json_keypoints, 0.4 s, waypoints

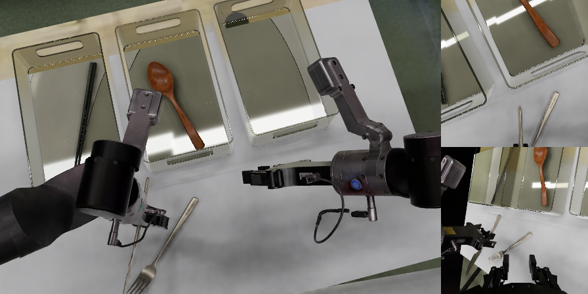R 290 -47 176, 31 66 -68, 17 -74 -65, 29. L 281 143 78, -1 0 -100, -37 -93 1, 7. Camera 125 50 945, 27 -6 -96, -23 -97 0
{"right": {"points": [252.9, -127.2, 257.5, 285.3, -29.2, 191.6, 293.8, -65.6, 159.8]}, "left": {"points": [283.1, 143.3, 198.0, 276.4, 130.9, 78.1, 286.3, 155.5, 77.9]}}

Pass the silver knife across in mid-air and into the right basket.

{"right": {"points": [239.2, -100.0, 252.3, 270.2, 2.1, 191.7, 278.5, -33.5, 157.0]}, "left": {"points": [277.4, 151.0, 269.1, 292.7, 110.1, 156.8, 299.4, 128.5, 152.8]}}
